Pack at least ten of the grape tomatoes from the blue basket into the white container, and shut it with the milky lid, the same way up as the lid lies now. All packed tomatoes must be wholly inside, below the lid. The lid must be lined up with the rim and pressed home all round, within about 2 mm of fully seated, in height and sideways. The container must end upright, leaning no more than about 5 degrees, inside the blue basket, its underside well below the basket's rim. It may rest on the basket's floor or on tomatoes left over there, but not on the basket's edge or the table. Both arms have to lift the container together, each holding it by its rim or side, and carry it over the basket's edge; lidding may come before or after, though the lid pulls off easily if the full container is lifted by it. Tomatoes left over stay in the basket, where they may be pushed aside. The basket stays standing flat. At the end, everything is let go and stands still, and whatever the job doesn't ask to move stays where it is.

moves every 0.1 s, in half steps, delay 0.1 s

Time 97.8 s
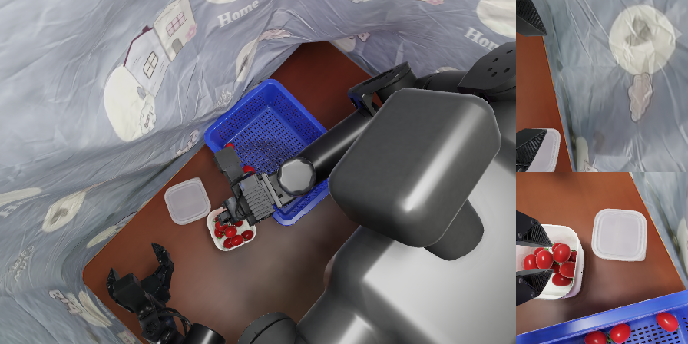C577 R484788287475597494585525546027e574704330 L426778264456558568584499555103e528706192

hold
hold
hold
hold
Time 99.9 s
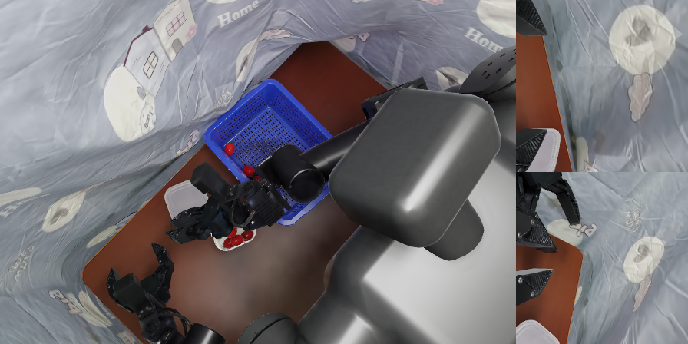C577 R452760275420557482516549586026e580708324 L426778264456558568584499555103e528706192

R504490471522466517500e515506484
R509502478523468513500e515506484
R516516485523470507500e513506482
R522528496523470502500e515506484
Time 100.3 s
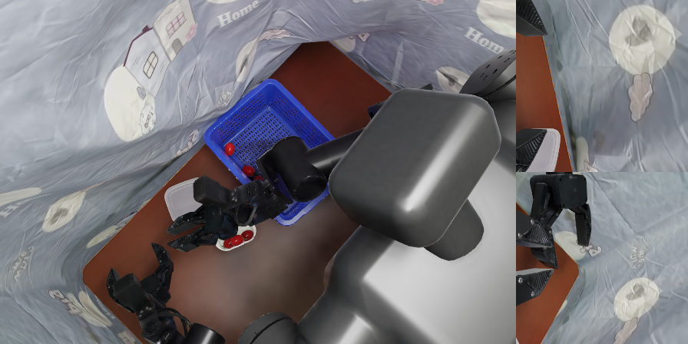C577 R453759270419552471487533594026e583709321 L426778264456558568584499555103e528706192

R529536507523474499500e515506484
R532542518522478493500e515504484
R539550522521480489500e515504484
R538548532519484488500e513504485
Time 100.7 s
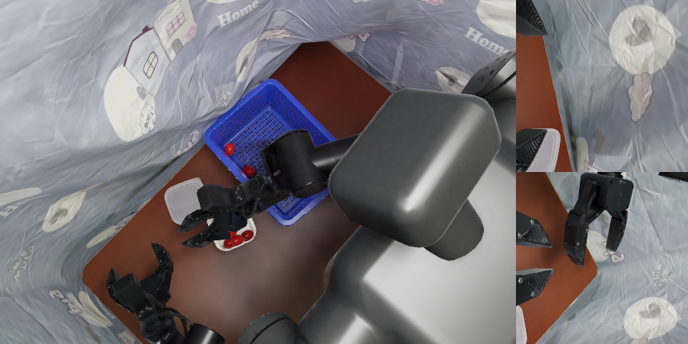C577 R460768273427560466470516594026e586710318 L426778264456558568584499555103e528706192

R543548539519486485500e513504485
R542546543518490484500e511502485
R543542545513494482500e511502485
R542536543512496484500e511502488
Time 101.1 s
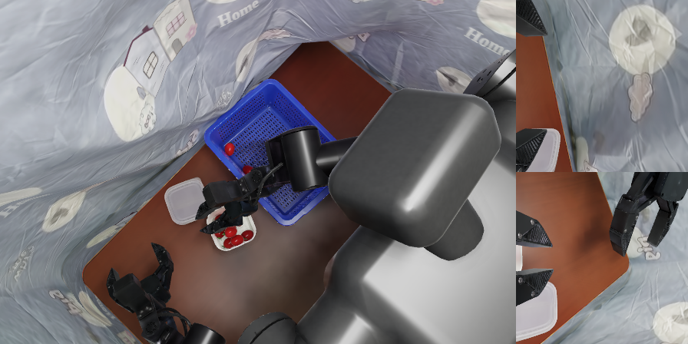C577 R469779282438572469462506592026e589710315 L426778264456558568584499555103e528706192

R540530542511498485500e509502490
R537526536508498485500e508502491
R533522532506500487500e505502491
R525514526504500490500e504500493
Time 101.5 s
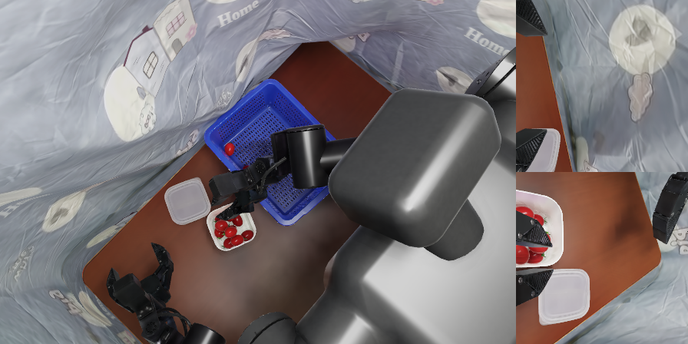C577 R477785291447581475461503592026e591711313 L426778264456558568584499555103e528706192

R518510516503500494500e503500494
R509504508e501500496
Re499500499
hold
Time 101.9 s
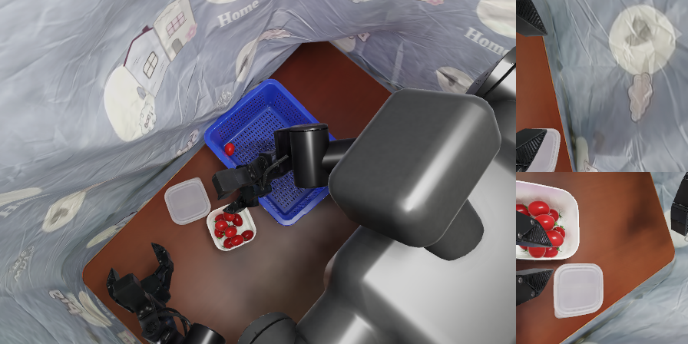C577 R481787295450583477461502592026e592711313 L426778264456558568584499555103e528705192

hold
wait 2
L529506510494502497480
L556512519487506494480
L558512520490506493483e506484467
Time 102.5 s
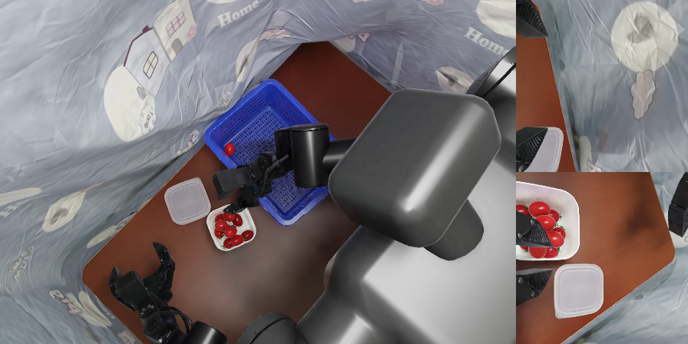C577 R481787295450583477461503592026e592711313 L429779265457561567584500554096e529705191

Re492498517 L555510520491506495467e495482458
Re491496522 L566516517485510492474
R496500507 L572514522487508491481
L570512524488508492469e496486472
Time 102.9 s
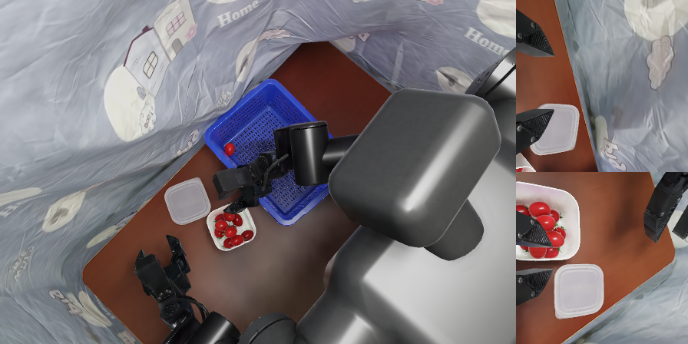C577 R481787295450583477461503592026e592711315 L441781269464569563586500550062e530702186

L572514525488508492474e486486468
L570514521487510494481
Re494496522 L570512524488510492485
Re493496523 L570514524487510491490
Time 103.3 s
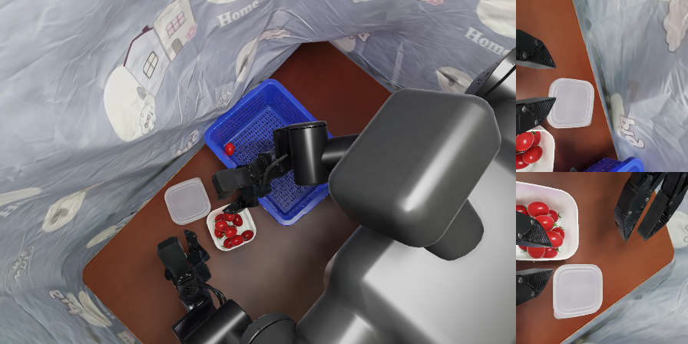C577 R480787294450583476461503592026e591710315 L455784274471576558589499546034e530701183

R502500507 L566514525488508492493e481500494
L561516528490508493500e476504497
R503500497 L559524524488510492500
R497524494500500497500 L535532518494506495500
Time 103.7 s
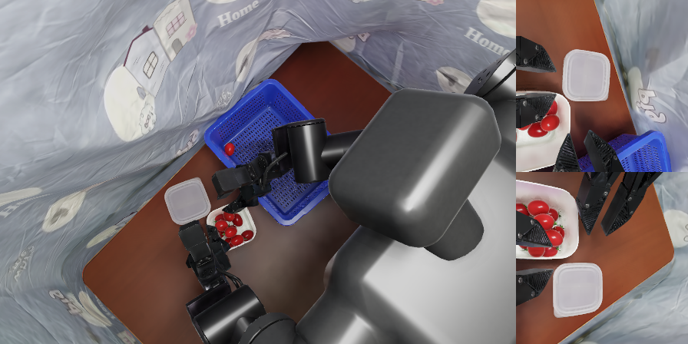C577 R480787295450583476461503592026e591710318 L469789278479583552591497541026e528701183

R490542493e474498511 L509536511
R490530493e477496514 L499526501e482502499
R490524502 L499522501e480502495
R490526499 L494522500
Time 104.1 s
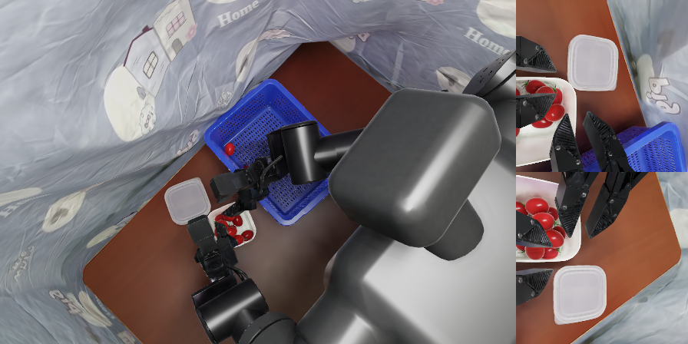C577 R479793294451584476461503592026e588710319 L472795280481584551592496540026e526702185

R493526496499498499500 L499524499
R491520498 L500518500
R493512499 L500510500
R496508496 L499508501e483500495
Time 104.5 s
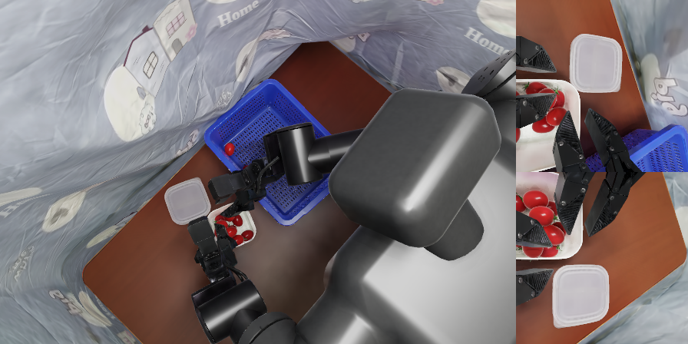C577 R478798294452584476460503592026e585710318 L472799279481584551592496540026e524703185

R494510497e487496515 L497508503e480500495
R493512499e484494518 L496510499
R495514506 L499510501
R496514502 L500512500
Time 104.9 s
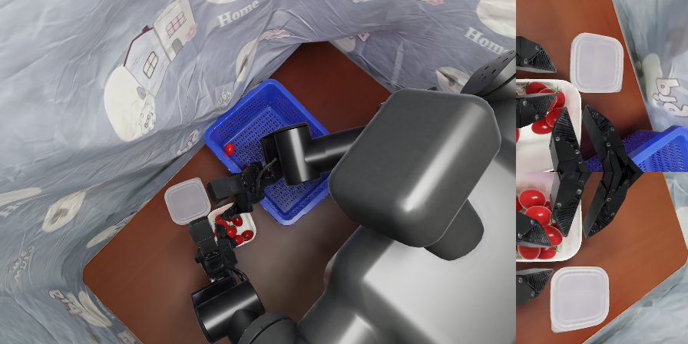C577 R477800293452584475460504592026e583709320 L472800279481584551592496540026e522703185

R496506499 L499508501
R496500499500502500474 L499502501499500501474
R496498502500502500474e495496512 L497498503501500501474
R497498500500500500484e495496512 L500498503501500501483e493498496
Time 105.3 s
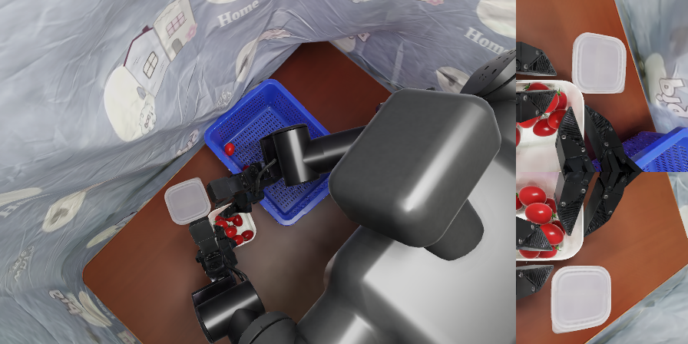C577 R477802293452584476460504592010e582709320 L471802279481584551592497540010e521703185

hold
hold
hold
hold
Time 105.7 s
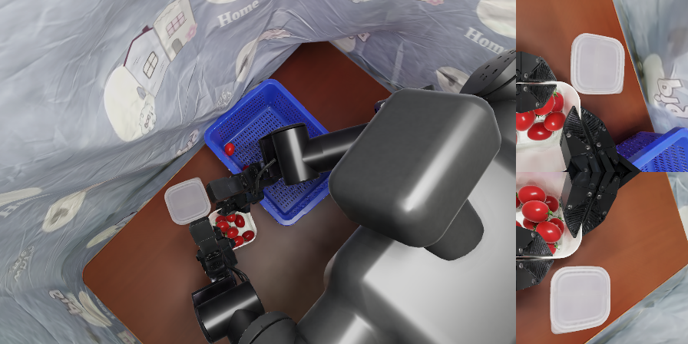C577 R477802292452584476460504592002e582709321 L471801279480584551592497540002e521703184

hold
hold
hold
hold
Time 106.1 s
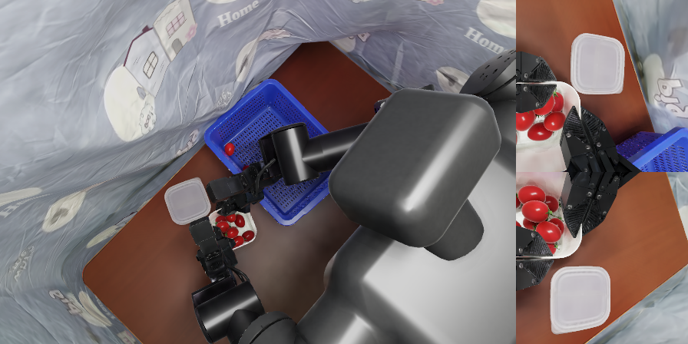C577 R477802292452584476460504592002e582709321 L471801279480584551592497540002e520703184

R499482501 L501482501
R499464501 L501464501
R499434504501510501499 L497436506500508500499
R503416506501518501499 L498416509501516499499
R502406504500520503499 L496408510501520501499
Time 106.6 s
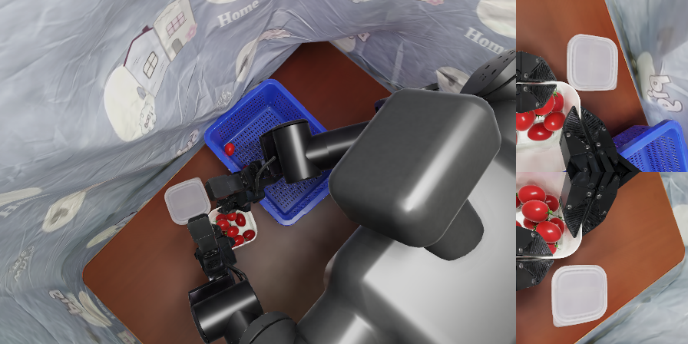C577 R478793293452585478464503593003e584709321 L471793280483584551593497536002e519701182

R504408504497520503499e521504489 L498408509501520501499
R509408508497520503499e521504486 L503410514500522500499
R512408516500520503499 L507410522501522501499
R526434531500520503499 L520436537501520501499
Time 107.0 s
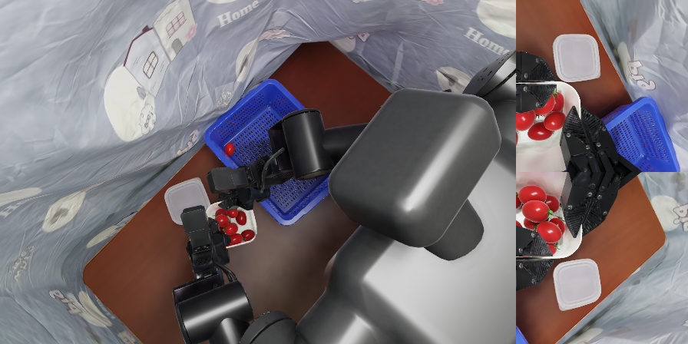C577 R480775294449585485477504597002e590710319 L472774282491584553597497522002e511699178

R540462542500520503499 L536464549501518501499
R542480541500516503499 L537480545500514500499
R543488542500514503499e550496505 L539488546500514500499
R548494549500516500499e556492507 L546496553501514499499
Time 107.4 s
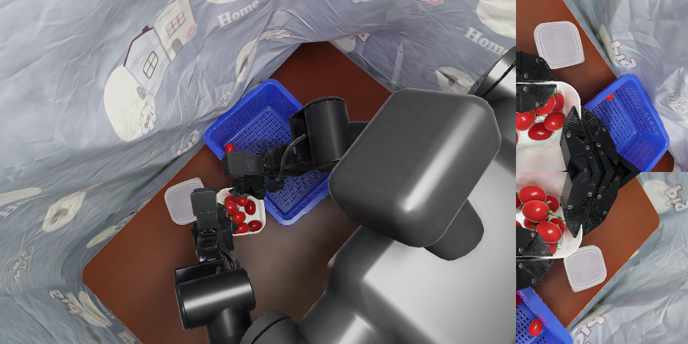C577 R488768301447584491489503599002e598710315 L479767290496584554599497511002e504701181

R543496548500514500499 L542498552501514499499
R546496547501514501499 L542498552501514499499
R549496550500516503499 L548498554500514500499
R546498545500516503499 L545498549500514500499
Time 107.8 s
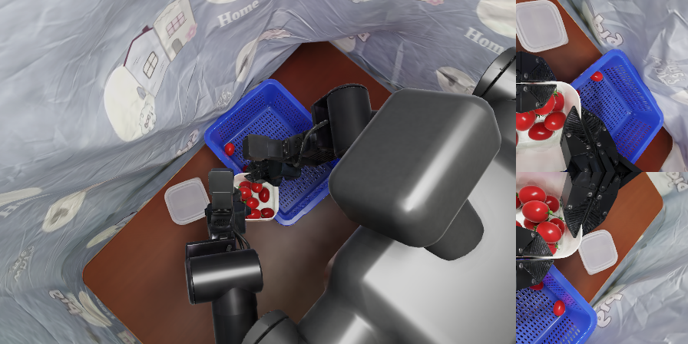C577 R498767310447585496498503600002e608708316 L487767300502584554600497501002e500704189

R546496547501516501499 L545498552501514499499
R552496550501516501499 L549498556501514499499
R547496546501514501499 L545498552500514500499
R547496546500514500499 L545498552500514500499
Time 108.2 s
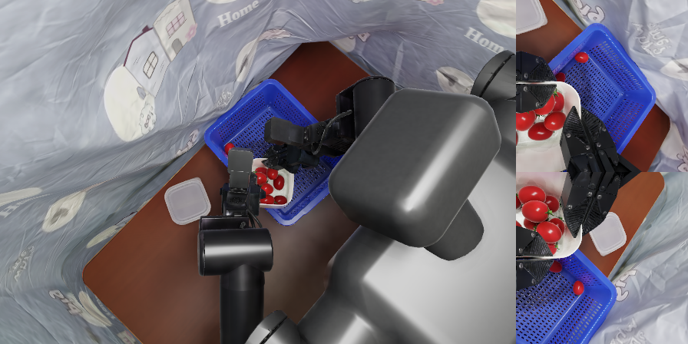C577 R508767319447585502509503600002e619705313 L497767310507584554600497491002e498707199

R550496549499516501499 L548498554500516500499
R546496545500516503499 L546498550501514499499
R547506543501516501499 L545508549501514499499
R549516544501516501499 L548520552500516500499
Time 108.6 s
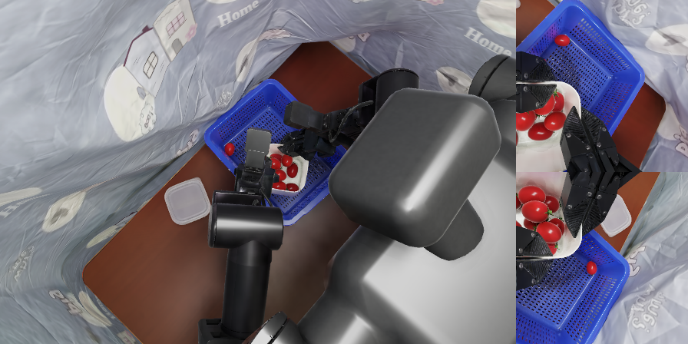C577 R518768328447585507519503598002e628701311 L506767320513584553598497481002e496709209

R543518539501514501499 L542520543499514499499
R528538523500514500499 L527540527499514499499
R519558512499516501499 L516560518500516500499
R513554504499514501499 L512556508499514499499
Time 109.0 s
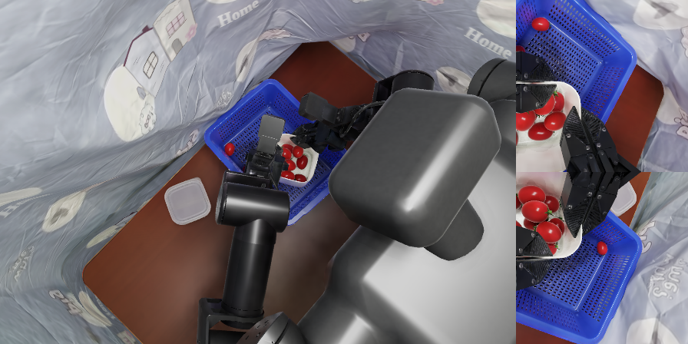C577 R525774334448584513529503596002e634698307 L512774328518584552596498471002e494709217

R508556500500508500499 L507558501499508499499
R501558501 L501562501
R501556499500502500499 L503560497497502500499
R499546499 L501548499
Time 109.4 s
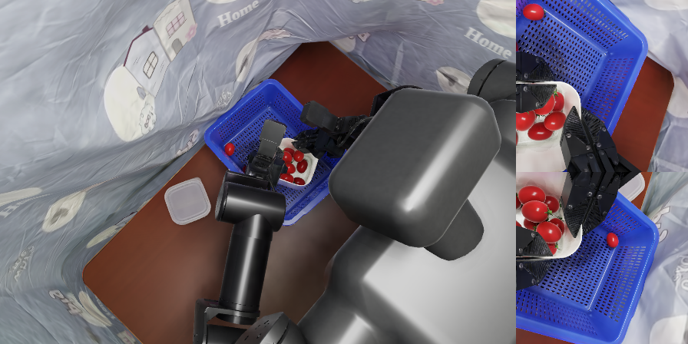C577 R527786335449584516534503594002e633699303 L513786329521584551594497466002e493709218

R497536500 L499538499
R496528502 L499530499
R497522503 L500524500
R497516503 L500520500
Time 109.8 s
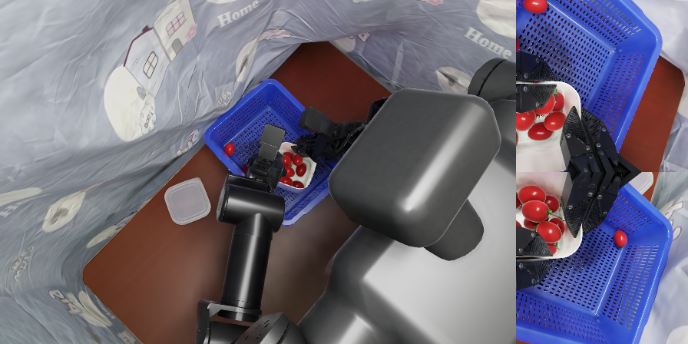C577 R527793334449584516534503594002e631700303 L514793329521584550594497465002e494709219

R497512503 L500514500
R497510503 L500514500
R497510503 L500514500
R497512503 L500516500
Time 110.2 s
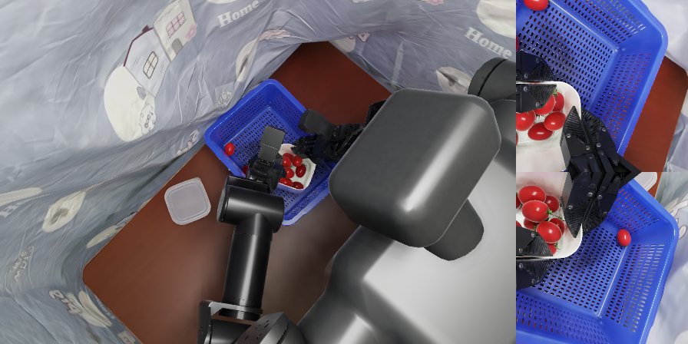C577 R527796334449584516534503594002e631700303 L514796329521584550594497465002e494710220

R497512503 L500516500e492498506
R497506503 L500510500e490498505
R494500503 L496502502
R494496503
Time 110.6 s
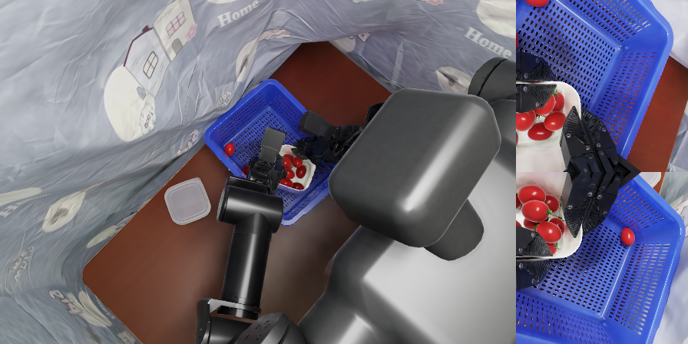C577 R527799334449585516534503594002e630701303 L514798329521584550594497466002e494709221

R496496502
R496496502
R496498502
R497498500
hold
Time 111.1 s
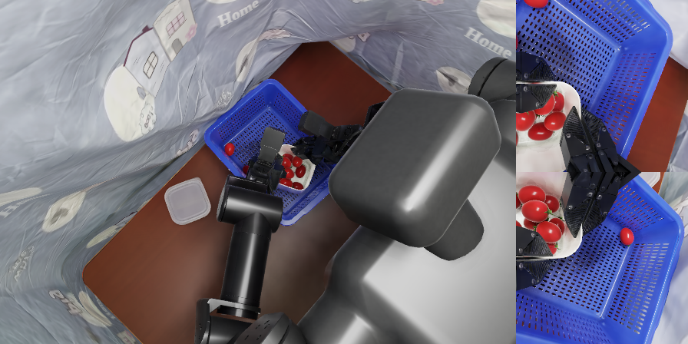C577 R527799335449584516534503594002e630701303 L514798329521584550594497465002e493709221

hold
R497498500499500501524 L499500499500500500524
R497498500499500501524 L499500499500500500524
R501502499499500499519 L499500499500500500519
R504504496499500499507 L500500500500500500507
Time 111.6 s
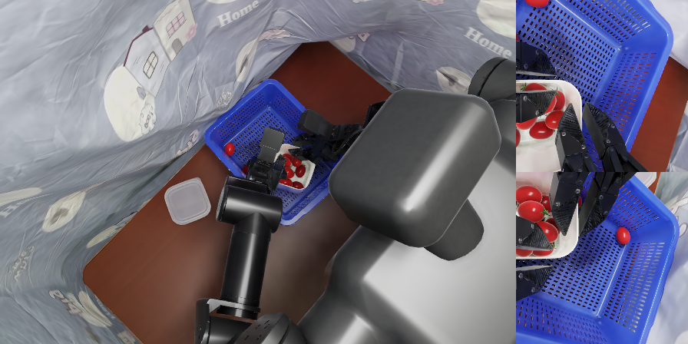C577 R526798335448584517534503594021e630701304 L514798329521584550594497466021e493709221

R503502497
R503502497
R504504496
R504504496
R514466494 L497460500
